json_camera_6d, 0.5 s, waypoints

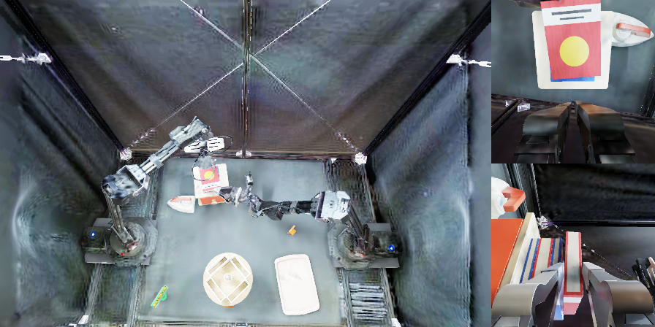R -119 112 1157, -92 -35 15, 2 -44 -90, 17. L -160 -28 1164, -1 47 88, -99 12 -8, 0. Camera 1256, 2 -44 -90
{"right": {"position": [-0.119, 0.112, 1.157], "rotation": [-0.380, 0.830, -0.409, 0.018, -0.436, -0.900], "gripper": 0.017}, "left": {"position": [-0.160, -0.028, 1.164], "rotation": [0.146, 0.872, -0.468, -0.989, 0.122, -0.081], "gripper": 0.000}}

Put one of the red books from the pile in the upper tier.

{"right": {"position": [-0.113, 0.122, 1.153], "rotation": [-0.381, 0.829, -0.410, 0.019, -0.437, -0.899], "gripper": 0.000}, "left": {"position": [-0.160, -0.028, 1.164], "rotation": [0.146, 0.872, -0.468, -0.989, 0.123, -0.081], "gripper": 0.000}}
